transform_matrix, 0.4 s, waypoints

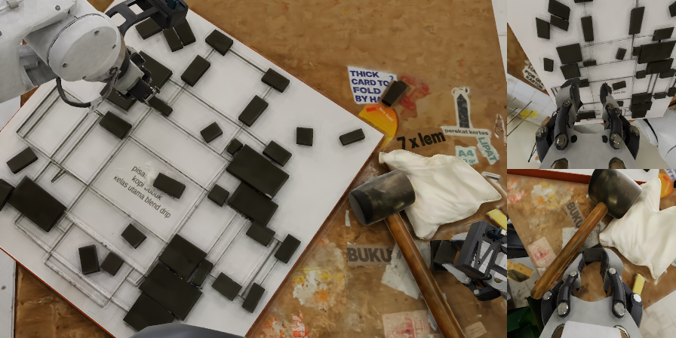R 420 -224 44, 8 73 -68, 99 -10 0, 30. L 476 287 151, 22 -10 -97, -41 -91 0, 33. Camera 184 4 981, 27 10 -96, 35 -94 0
right matrix: 0.068 0.995 0.078 0.420 0.680 -0.103 0.726 -0.224 0.730 0.004 -0.683 0.044; gripper: 0.030
left matrix: 0.883 -0.414 0.221 0.476 -0.402 -0.910 -0.100 0.287 0.242 0.000 -0.970 0.151; gripper: 0.033

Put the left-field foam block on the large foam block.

right matrix: 0.074 0.994 0.075 0.421 0.679 -0.105 0.726 -0.223 0.730 -0.002 -0.683 0.044; gripper: 0.028
left matrix: 0.884 -0.383 0.268 0.476 -0.366 -0.924 -0.112 0.324 0.291 0.001 -0.957 0.155; gripper: 0.034
